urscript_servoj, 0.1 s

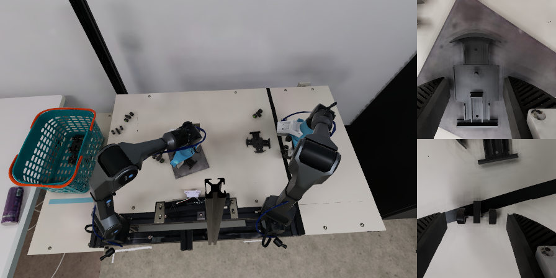R joints -33 98 -64 12 64 -110, 273 -401 190, 4 18 -98, 96 -30 -1, 69. L joints -52 112 -78 13 64 -106, 261 34 164, 14 16 -98, 75 -66 -1, 58. Camera -172 -49 1061, 50 -2 -86, -5 -100 -1
servoj([-0.5738, 1.7084, -1.1169, 0.2028, 1.1246, -1.9135]) # right
rq_move(69) # right
servoj([-0.9092, 1.9542, -1.3596, 0.2309, 1.1211, -1.8447]) # left
rq_move(100) # left

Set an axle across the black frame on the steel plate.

servoj([-0.5710, 1.7418, -1.0763, 0.2011, 1.0525, -1.9238]) # right
rq_move(67) # right
servoj([-0.9093, 1.9426, -1.3597, 0.2243, 1.1249, -1.8406]) # left
rq_move(83) # left
